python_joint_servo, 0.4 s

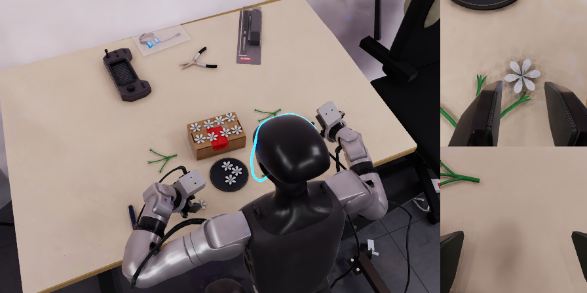R joints -8 -35 -18 -1 14 24 27, 336 -288 44, 91 13 -40, 22 -95 20, 82. L joints -13 70 -13 -30 -22 36 -56, 202 139 35, 11 -56 -82, -98 -20 1, 33. Camera -301 267 1070, 52 -20 -83, -36 -93 0
right.servo_j([-0.131, -0.616, -0.309, -0.021, 0.249, 0.413, 0.466])
right.gripper.move(0.082)
left.servo_j([-0.226, 1.226, -0.220, -0.517, -0.380, 0.621, -0.979])
left.gripper.move(0.033)

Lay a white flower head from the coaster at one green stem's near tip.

left.servo_j([-0.260, 1.161, -0.308, -0.486, -0.318, 0.615, -0.946])
left.gripper.move(0.034)
